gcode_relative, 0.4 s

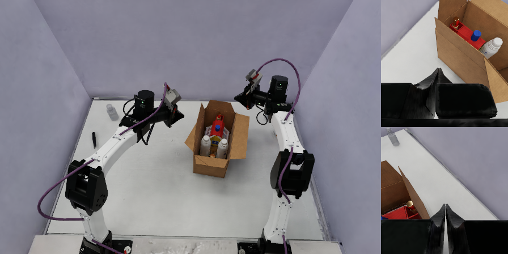R 580 -215 241, 59 77 -26, 79 -61 0, 0. L 482 22 236, 51 -80 -31, -84 -54 2, 0. Camera -86 -35 980, 56 2 -83, 2 -100 -1

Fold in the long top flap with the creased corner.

T2 G91 G1 X6.0 Y-24.6 Z-1.7 A-0.5 B0.0 C0.2 S0.0
